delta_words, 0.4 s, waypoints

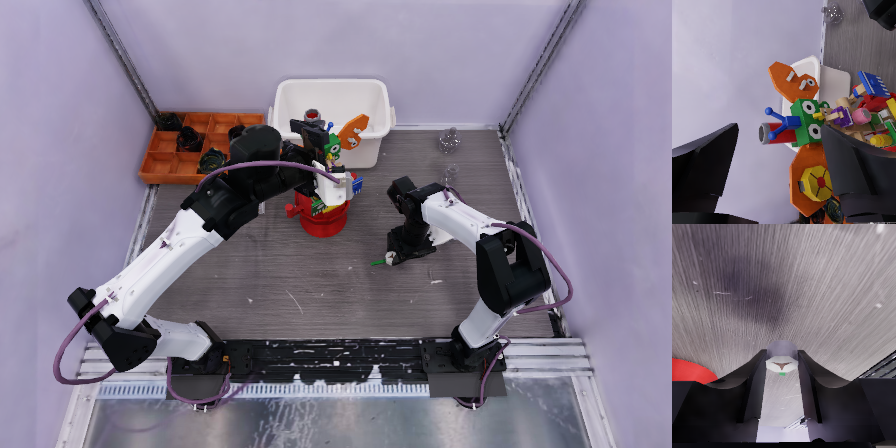R 160 909 421, 3 100 -1, 27 -2 -96, 31. L -23 564 493, 73 25 63, 7 90 -44, 85. Camera 968, 0 87 49, 100 0 0

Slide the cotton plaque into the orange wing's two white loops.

R left 3 up 9 away 3 tipaway 1 close 15 L tipaway 0 open 1
